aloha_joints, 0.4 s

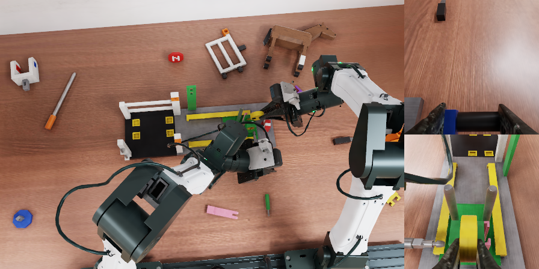R joints -6 125 85 -62 -61 -104, 377 -139 100, -2 87 -49, 100 2 0, 11. L joints -45 114 52 22 37 28, 250 -144 68, 0 -86 -51, -100 0 0, 37. Camera 49 61 910, 33 -4 -94, -8 -100 1
[-0.787, 1.992, 0.909, 0.383, 0.651, 0.487, 0.39, -0.108, 2.178, 1.477, -1.075, -1.056, -1.809, 0.12]

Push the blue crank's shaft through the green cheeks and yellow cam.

[-0.789, 1.982, 0.905, 0.387, 0.648, 0.479, 0.25, -0.108, 2.178, 1.477, -1.075, -1.056, -1.809, 0.00]
